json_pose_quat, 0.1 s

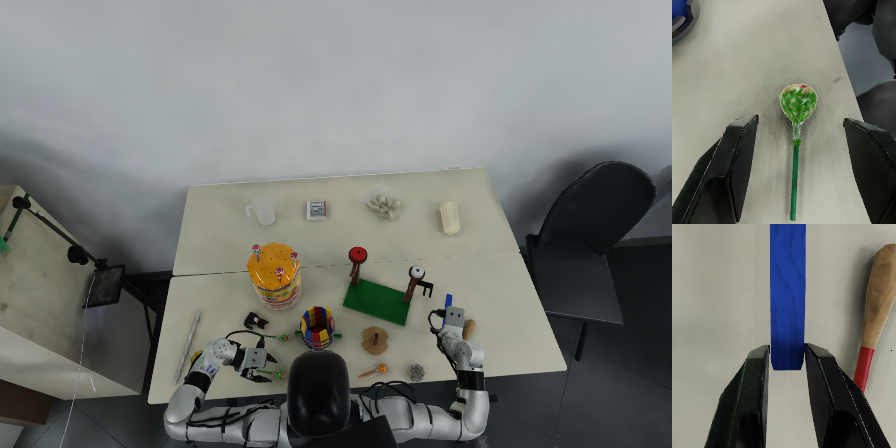R 240 -357 59, 49 -19 -85, -33 -94 2, 17. L 164 158 39, -18 -73 -66, -97 22 2, 48. Camera -106 -13 1159, 57 -3 -82, -5 -100 0
{"right": {"position": [0.240, -0.357, 0.059], "rotation": [0.054, 0.950, -0.158, 0.265], "gripper": 0.017}, "left": {"position": [0.164, 0.158, 0.039], "rotation": [0.326, 0.572, -0.710, 0.248], "gripper": 0.048}}

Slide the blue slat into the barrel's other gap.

{"right": {"position": [0.241, -0.354, 0.071], "rotation": [0.057, 0.944, -0.153, 0.287], "gripper": 0.000}, "left": {"position": [0.162, 0.151, 0.032], "rotation": [0.327, 0.570, -0.711, 0.252]}}
